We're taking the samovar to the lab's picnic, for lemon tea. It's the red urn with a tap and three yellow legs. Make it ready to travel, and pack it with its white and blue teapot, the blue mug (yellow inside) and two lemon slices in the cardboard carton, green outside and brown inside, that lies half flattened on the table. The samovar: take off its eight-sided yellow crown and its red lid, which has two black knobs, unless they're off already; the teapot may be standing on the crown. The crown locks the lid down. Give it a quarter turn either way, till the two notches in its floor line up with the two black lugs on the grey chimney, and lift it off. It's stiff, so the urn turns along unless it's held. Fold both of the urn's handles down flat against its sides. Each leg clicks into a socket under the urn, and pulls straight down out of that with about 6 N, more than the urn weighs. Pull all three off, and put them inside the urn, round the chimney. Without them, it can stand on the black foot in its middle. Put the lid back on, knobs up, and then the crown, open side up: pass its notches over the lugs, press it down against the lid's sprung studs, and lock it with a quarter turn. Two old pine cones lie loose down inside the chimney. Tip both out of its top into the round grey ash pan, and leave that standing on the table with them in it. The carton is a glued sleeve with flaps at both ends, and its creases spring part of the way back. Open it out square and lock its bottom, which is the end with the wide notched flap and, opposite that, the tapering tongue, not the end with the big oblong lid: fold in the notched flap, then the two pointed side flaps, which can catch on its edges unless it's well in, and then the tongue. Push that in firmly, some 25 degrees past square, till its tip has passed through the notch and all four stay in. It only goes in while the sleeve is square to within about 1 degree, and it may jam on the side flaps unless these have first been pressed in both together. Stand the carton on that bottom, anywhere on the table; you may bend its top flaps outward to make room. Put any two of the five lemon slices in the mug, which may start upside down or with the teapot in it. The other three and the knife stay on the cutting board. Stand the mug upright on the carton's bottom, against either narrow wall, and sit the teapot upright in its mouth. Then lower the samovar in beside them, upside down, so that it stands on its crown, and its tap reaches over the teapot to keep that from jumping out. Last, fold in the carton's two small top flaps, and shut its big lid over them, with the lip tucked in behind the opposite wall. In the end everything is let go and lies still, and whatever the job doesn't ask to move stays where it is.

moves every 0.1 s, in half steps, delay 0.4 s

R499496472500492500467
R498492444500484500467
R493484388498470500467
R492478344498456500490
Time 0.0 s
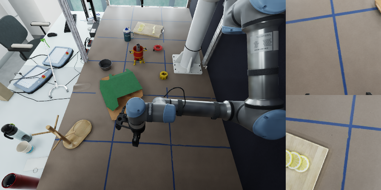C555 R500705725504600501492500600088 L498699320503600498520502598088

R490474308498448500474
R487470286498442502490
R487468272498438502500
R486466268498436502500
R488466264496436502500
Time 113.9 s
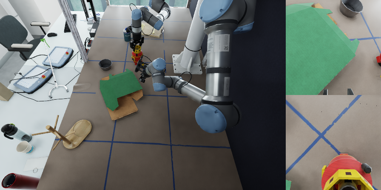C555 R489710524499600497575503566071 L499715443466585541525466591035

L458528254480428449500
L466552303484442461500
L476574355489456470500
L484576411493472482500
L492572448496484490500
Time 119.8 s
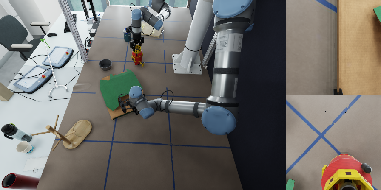C555 R489710524499600497575503566071 L487746387492598516458483589003

R500476504
R500452508
R501404518 L498490502492500496496
R501364524 L498482502484500493496
R506338544484492501490 L494468510474504489496
R513326564470484503490 L493456516465506485496
R522350589446472508490 L486462545472526489496
R531380613426460513490 L481472569480544493496
R539406624411452520490 L476482591488560496496
R545420632403448524490 L472492607494572498496
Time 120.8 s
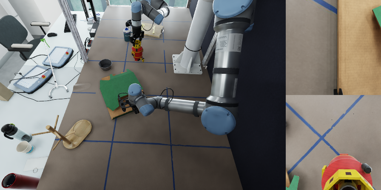C555 R490696527499600495574504567071 L487744388495599510458489590003

R545434620411452526490 L472496603496568498497
R542444608423460525490 L476498595498560500497
R540454596433466525490 L478498587498552500497
R536462587439472525490 L481500579500546500497
R529468581445476524490 L481500579500542500497
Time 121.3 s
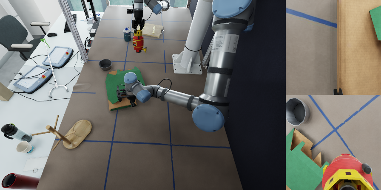C555 R493679542497591459560535572071 L484740397500600500479499598003

R527472579447478524490 L483502579500540500497
R525472577447480526490 L483502581500538500497
R525472575447480526490 L483502583498536500497
R530466593435480535490 L478502605498540500497
R535458609422478543490 L475502627498546500497
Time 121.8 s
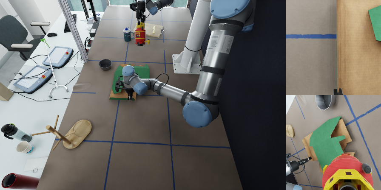C555 R498672556496570428541566563071 L480740411500600500506500600003

R535456615420482545490 L472502649500546500497
R537456615420484545490 L471502663500548500497
R532464597434488539490 L469502671500546500497
R527472579447492530490 L469502675500544500497
R518482551465496519490 L469502677498544500497
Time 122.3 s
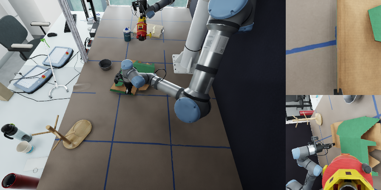C555 R501667568496544410522588542071 L477740425499600500526500596003

R513490531478498511490 L469500677498542500497
R507496516488498504490 L469500679498542500497
R504498508 L471500679500542500497
L471500679500542500497
L471502679500542500497
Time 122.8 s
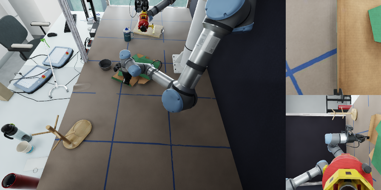C555 R505662581496512401503599512071 L472740450499600500548500588003

L471502677500542500497
L469502677498542500497
L469500677498542500497
L471500679498542500497
L471500679500542500497
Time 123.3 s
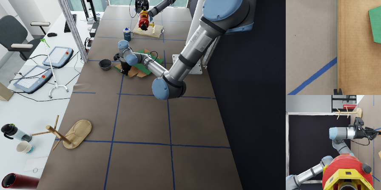C555 R506661583496509400501600509071 L467740477499600500566500575003

L471500679500542498496
L471500679500542498496
L471500679500542498496
L476510643504534490496
L480520605509526482496
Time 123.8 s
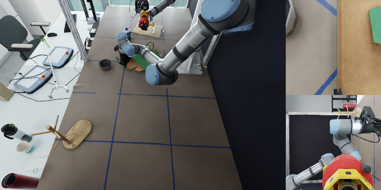C555 R506661583496508400501600508071 L462740503500600500581500559003

L487526565511516478496
L491528534511510476497
L491518514509504482496
L494512506506502488496
L496504504504500494496
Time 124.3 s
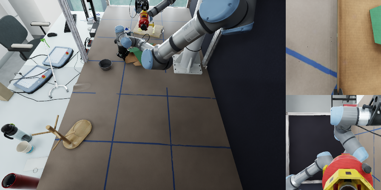C555 R506661582496509400501600509071 L458742526503600501590496543003

hold
L498500502502500500535
L498498502500500500535
L500498502500500500535
L500498500500500500535
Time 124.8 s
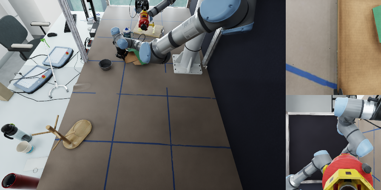C555 R506661582496509400501600508071 L457745529512599505591487540003

L500500500500500500524
L500500500500500500508
hold
hold
hold
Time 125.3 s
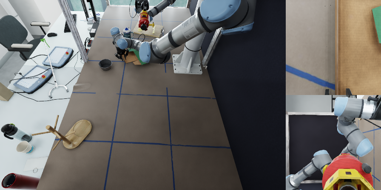C555 R506661582496509400501600508071 L457745529513599506591486540034

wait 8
L498476498
L494452496
L500404488510492498532
L507366476520486497532
L532350461542468490532
L556346446561454485532
L575350435575442477520
L589352428585436470500
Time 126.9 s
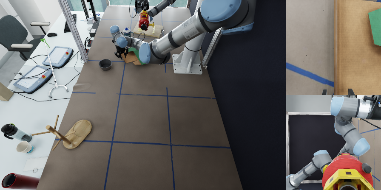C555 R506661582496508400501600508071 L457739529513599507590486540038

L597352424591436462500
L603352420592438458500
L605352418594444450500
L609352413598446446500
R493500470 L610346409602450438500
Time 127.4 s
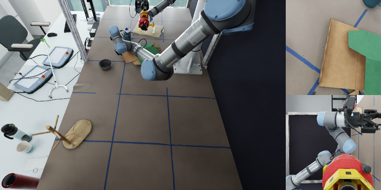C555 R506661582496508400501600508071 L463718523514590541577464553070

R488500440 L614342405605452432500
R479500383 L616338399611458423500
R471502335 L620332397615462419500
R469502319 L614344403609472421500
R468502315 L604356410599482428500
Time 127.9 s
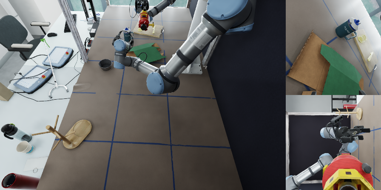C555 R506661582496509400501600509071 L476698514512562578552429548070

R476500349 L581388429576490445500
R483500381500500502490 L560418445556496458500
R491500420 L537450464535498473500
R496500452 L523472479521500485500
R499500474 L512486490512500492500
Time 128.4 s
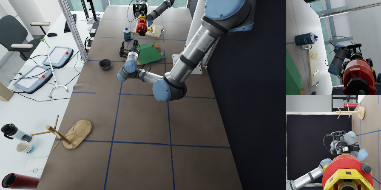C555 R501661560496509400501600509071 L491676502507510599515401508070

R501500486 L508494494506500496500
R502500492 L504498498
hold
hold
R500500504
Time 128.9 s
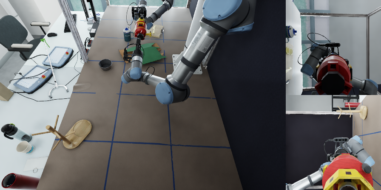C555 R499661548496509400501600509071 L496668496506489599501401489070

R500500506
R500500506
R500500504
R500500504
hold
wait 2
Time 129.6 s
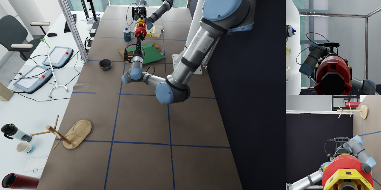C555 R500661547496508400500600508071 L497668496506488599500401488070

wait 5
L503500514
L505502530502498498500
L508504556504496496500
L511506576506496496500
L509504578506496496500
L507502572504496496500
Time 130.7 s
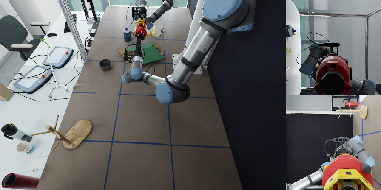C555 R500661548496509400501600509071 L497668497506489599500401488070

L504502560
L502500550
L501500536
L501500524
L501502514
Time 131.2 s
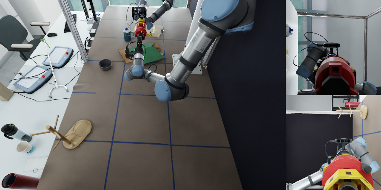C555 R500661548496509400500600509071 L498668506504486599499401486070

L500502506
L500502504500500500460
L500502502500500500460
L500502502500500500460
hold
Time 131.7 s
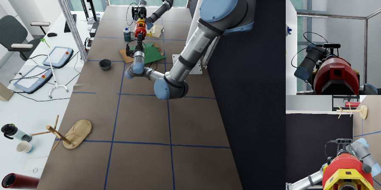C555 R500661548496509400500600509071 L498668511503486599498401486070

L500502500500500500460
L500502500500500500460
L500500500500500500460
L500500500500500500460
hold
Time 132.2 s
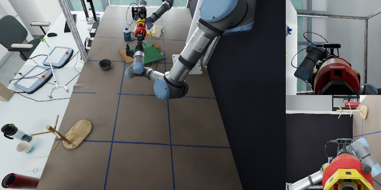C555 R500661548496509400500600509071 L498668512503486599498401486051

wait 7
R500500500500500500517
R500500500500500500517
R500500500500500500517
R500500500500500500517
R500500500500500500517
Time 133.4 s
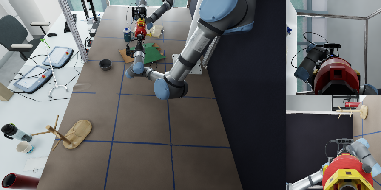C555 R500661548496509400500600509071 L498668512503486599498401486051

R498500500502500500505
hold
hold
hold
hold
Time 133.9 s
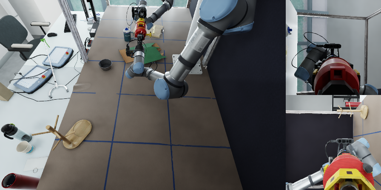C555 R500661548496508400500600508088 L498668512503486599498401486051

hold
hold
hold
R503498528
R504496556
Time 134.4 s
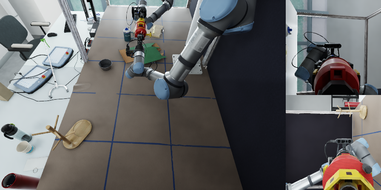C555 R500661548496509401500600509088 L498668512503486599498401486051

R499498610504500494500
R492502654510500490500
R464530642531500473460
R435558615550502456460
R409584568568506441460 L479512487496490498490
R391604531579510433490 L459524474492480496490
R382610503585516428460 L416548447486460495490
R377614489587522428475 L381568425480442493490
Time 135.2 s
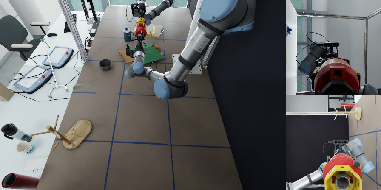C555 R498662563497514401505599514088 L498668512503486599498401486051

R391600484578524439490 L377570421478440493490
R407586486568522449492 L381568423478442493490
R421574487558522458495 L393562430480448495490
R431568489553520464500 L403558436482452495490
R421576483563528463500 L387566427480444493490
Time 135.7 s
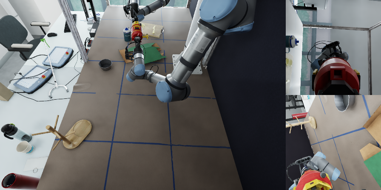C555 R482677567502553415536579550046 L490673507489491599497400490051

R407588480572534461500 L370578415476436493490
R395600478584542460500 L350588404472426489490
R389610477591546462500 L338594397467422487490
R399604482585544466500 L355574426461436480490
R415590485577540473500 L376552457455452472490
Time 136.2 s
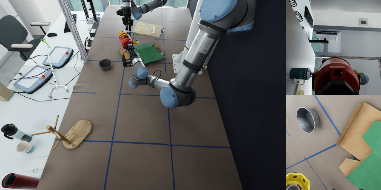C555 R468689565508576436559549565040 L473682496461502592495400500051

R429576487567536479500 L397530488452468464490
R437568489559532486500 L410516506452478458490
R431588487564536489500 L407504536437486441490
R423610485570540491500 L400490562427492425490
R443624488558532494500 L405484572423494419490
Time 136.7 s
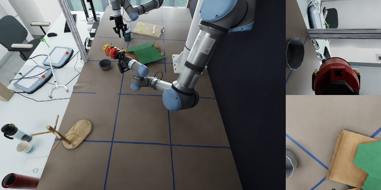C555 R452703562512595470579509561040 L451694484434522572484402515051

R468630493544524496500 L411476572425496417490
R490610498526514497500 L432474559439498430490
R502590500514508499500 L450476546454498446490
R506560500508504500500 L469482527470498463490
R506538500 L483488517483498479490
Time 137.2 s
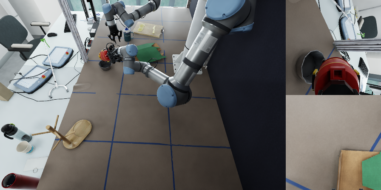C555 R441717560515599499588487545040 L436696491442563552455422543051

R504522498 L490494508492500488490
R504512498 L494498504496500494490
R504508498
R502506498
R502502498 L502488490
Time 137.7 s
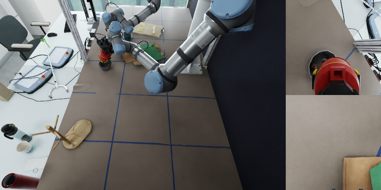C555 R440729560516598507590482539040 L429693497462586534437448558051

L505474478
L510456460
L516438443
L517434437
L517432435
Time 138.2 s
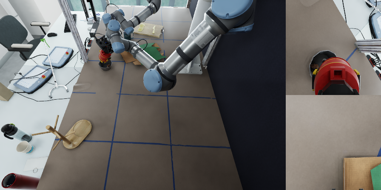C555 R441730560516598508590482539040 L428692497463587533436451559051

L516442445
L514450453
L511466468
L507478480
L506488488
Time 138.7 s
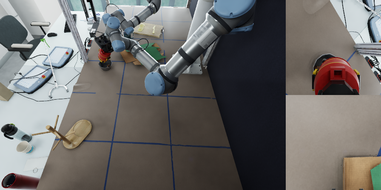C555 R441730560516598508590482539040 L430684490464587533436451559051

L504494494
L504498496
L504500496
hold
hold
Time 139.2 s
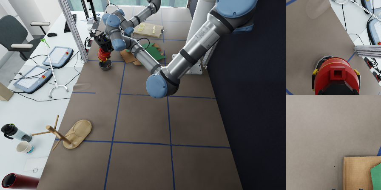C555 R441730560516598508590482539040 L431679485464587533436451559051

hold
hold
hold
hold
L503506476492500492490
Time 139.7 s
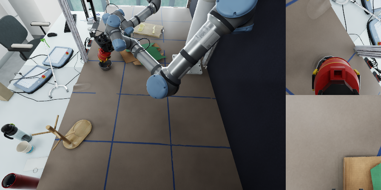C555 R441730560516598508590482539040 L431679485463587533436451559051

L506512448485500483490
L514524395469500465490
L518530351456500452490
L523544323448500442490
L526558305443500436490
L523590339456500448490
L519618377466500459490
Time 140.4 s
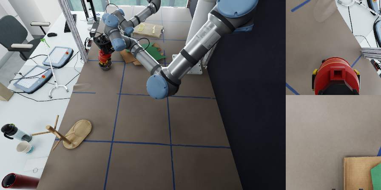C555 R440730560516598508590482539040 L432681479469591528433458562051

L515618423481500475490
L508612458489500484490
L507594480494500492490
L504578488
L504554494
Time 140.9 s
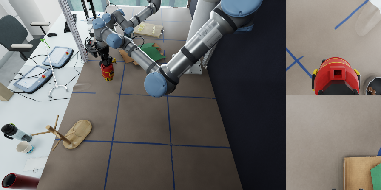C555 R440730560516598508590482539040 L435691454495600503427494568051

L502536496
L502520498
L502512498
L502508498500500498519
L502506498500500498519
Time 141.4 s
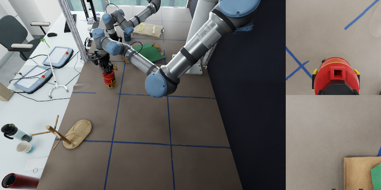C555 R441730560516598508590482539040 L436704450499600500427500568051

L502504500500500498519
L502502500500500498519
L502500502500500500518
hold
hold
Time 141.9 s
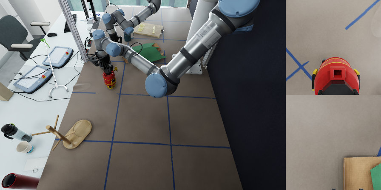C555 R441730560516598508590482539040 L436706450500600500426500568051

hold
hold
hold
hold
hold
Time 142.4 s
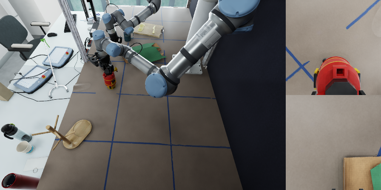C555 R441730560516598508590482539040 L436707450500600500426500568070

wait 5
R500522502 L500486498
R500542502 L500470498
R502568504 L500444498
R504586502 L498422498
R506582500 L498412500
R506576500 L498410502
R508564500 L498420502
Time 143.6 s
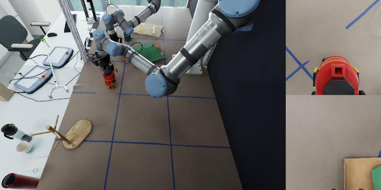C555 R440732561516598508590482539040 L436705450500600499426500568070

R508554500 L498432502
R506538498 L498452502
R504524498 L498468502
R502512496 L498480502
R500506496 L498488502
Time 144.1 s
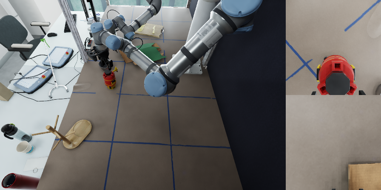C555 R441744561516598508590482539040 L436694450500600499426500568070

R500502496 L498492502
R500500496 L498496500
R500498496
R500498496
hold
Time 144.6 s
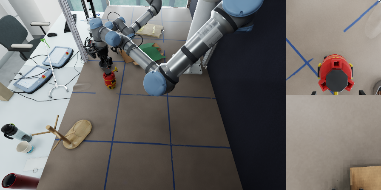C555 R442748562516598508590482539040 L436689450500600500426500568070

hold
hold
hold
hold
hold
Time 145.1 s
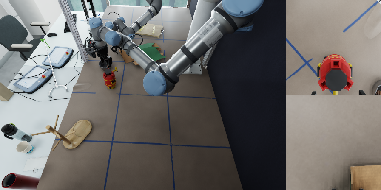C555 R442748561516598508590482539040 L436689450500600500426500568070

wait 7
R500500500498500500480
R500500500498500500480
R500502502498500500480
hold
R500502502500500500486
hold
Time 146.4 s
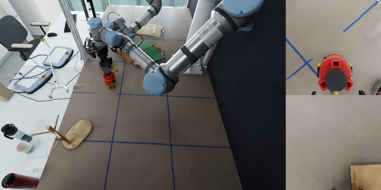C555 R442748561516598508590482539040 L436689450500600500426500568070

hold
hold
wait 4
R502494500500500500480
R504490500498500500480
R506488502498500500480
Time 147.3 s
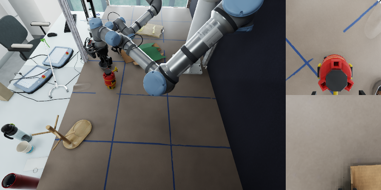C555 R442748561516598507590482539020 L436689450500600500426500568070

R508488504
R506492506500500500486
R506494504
R504496504
hold
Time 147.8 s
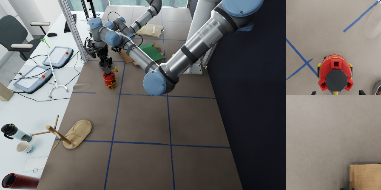C555 R442747561516598507590483539009 L436689450500600500426500568070

hold
hold
hold
hold
hold
